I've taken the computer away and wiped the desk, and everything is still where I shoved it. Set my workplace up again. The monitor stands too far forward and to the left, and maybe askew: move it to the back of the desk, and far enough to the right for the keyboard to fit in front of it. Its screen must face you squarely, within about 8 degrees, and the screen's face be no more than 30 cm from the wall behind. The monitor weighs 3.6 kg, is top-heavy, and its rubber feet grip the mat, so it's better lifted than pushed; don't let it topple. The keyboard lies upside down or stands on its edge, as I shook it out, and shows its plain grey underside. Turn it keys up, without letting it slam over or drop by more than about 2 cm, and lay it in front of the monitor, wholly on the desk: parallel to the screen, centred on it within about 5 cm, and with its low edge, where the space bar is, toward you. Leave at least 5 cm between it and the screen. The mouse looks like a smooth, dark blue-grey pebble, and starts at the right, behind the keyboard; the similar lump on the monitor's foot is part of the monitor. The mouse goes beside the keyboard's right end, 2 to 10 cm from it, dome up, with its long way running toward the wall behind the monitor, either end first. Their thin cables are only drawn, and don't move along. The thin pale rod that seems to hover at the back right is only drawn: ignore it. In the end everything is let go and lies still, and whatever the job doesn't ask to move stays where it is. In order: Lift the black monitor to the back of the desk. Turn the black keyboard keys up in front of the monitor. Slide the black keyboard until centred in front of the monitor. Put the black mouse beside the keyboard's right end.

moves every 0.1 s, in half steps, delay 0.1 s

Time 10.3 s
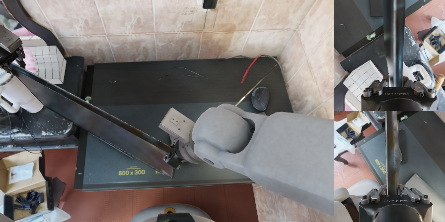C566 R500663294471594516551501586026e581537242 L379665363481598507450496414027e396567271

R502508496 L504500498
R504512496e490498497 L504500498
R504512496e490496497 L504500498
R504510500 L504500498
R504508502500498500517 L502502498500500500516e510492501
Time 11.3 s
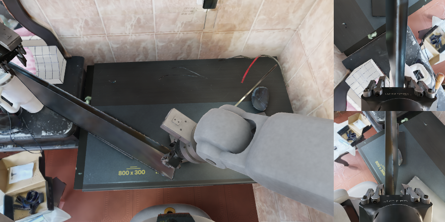C566 R500664294469594516550502587042e581537243 L379664363480598508450497414042e398566271

R506506494 L502508496
R504506496 L500508496498500496500
R506510496 L498508498497498492500
R506512496500498500500 L496508500497496488500
R508514495 L498506504497498488500
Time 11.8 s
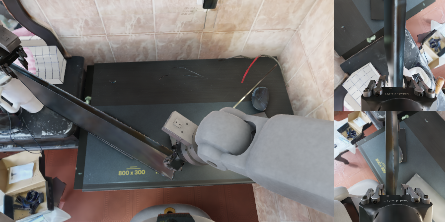C566 R501666293470594515549502587042e581537243 L380666362486599505450498413042e397568272

R506512494500498502500 L496506504497498488500
R506510494 L498504506497498490500
R504506496500500500460 L496502504498498496460
R500502498500500500460 L498500504500498498460
R500500502502500500469 L500498502500500500469
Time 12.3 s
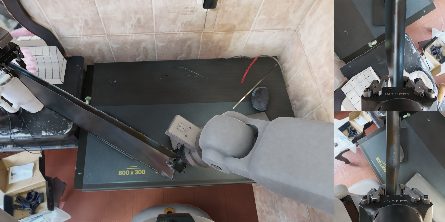C566 R501668292468594514548503587025e582537244 L379667362492600502452498413026e396571274

R504500506502500498475 L502498504502500500474
R504500506502500498475 L502498504502500500474
R504500506502500500475 L502498504500500498474
R504496506 L502494504
R504492506 L502492504
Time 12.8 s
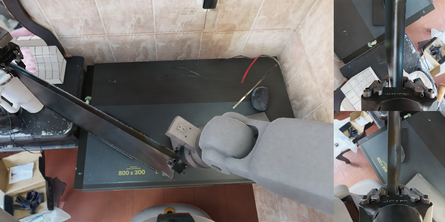C566 R502668292468594515548503588026e582537244 L379667362493600502452498412026e396571274

R502494506 L502492504
R500494504 L500492506
R500494504 L500492506
R500494504 L500492506
R500494504 L500492506
R500494504 L500492506
R500494504 L500492504
R500494504 L500494504
R500494504 L500494504
R500494504 L500494504
R500494504 L500494504
R498494504 L500496504
R498494504 L498496502
R498494504 L498496500
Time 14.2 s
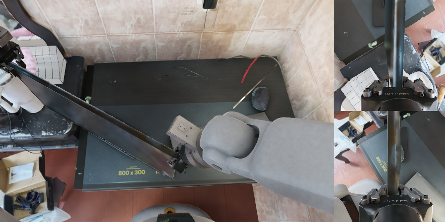C566 R502668292469594515549502587026e582538244 L380667362493600502451498413026e396571274

R498494502 L496496500
R498494502
R498494504
R498494504
R498494504
R498494504
R498494504
R498494504
R498490502 L496496500
R498488502 L496494500
R496484504 L496488500
R496480504 L494484500
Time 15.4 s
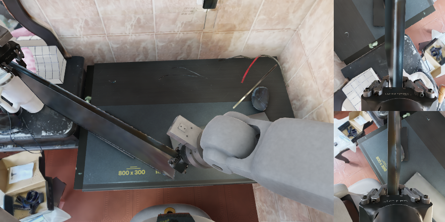C566 R503667292469594515549502587026e582537243 L380666362494600502451498413026e396571274

R494474504 L494478500
R494472506e498496470 L494476502
R494472506e494496470 L492478501
R495474508 L494480502
R497480508 L494486500e512486499
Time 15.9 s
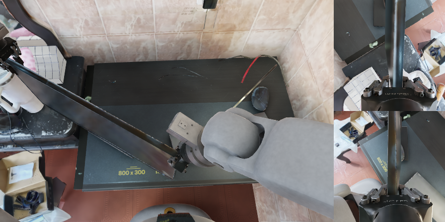C566 R502663292469594514549503587026e582537239 L380662362494600502451499413026e397570274

R496484506 L492488499e512486499
R496486506e493498484 L492494497
R494488506e491496485 L490496497
R496490506 L492498497
R496492506 L492500497
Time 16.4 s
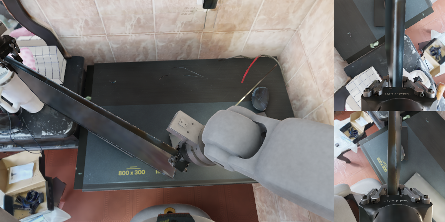C566 R503662292469594514548503587026e582537237 L380660363494600502451499413026e398568274

R496492506 L492500497
R496492506 L492500497
R496492506 L492498497
R496492506 L492498497
R496492506 L492500497
R496492506 L492500497
R496492506 L492500497
R496492506 L494500498
R496492506 L494500498
R498492506 L494500498
R497492508 L494500498
R501492512502498500490 L494500500
R503492516 L496498500500498502490
R505494518500498502490e500500502 L498500500
R507494520500496502490e498500502 L498500502500496502490
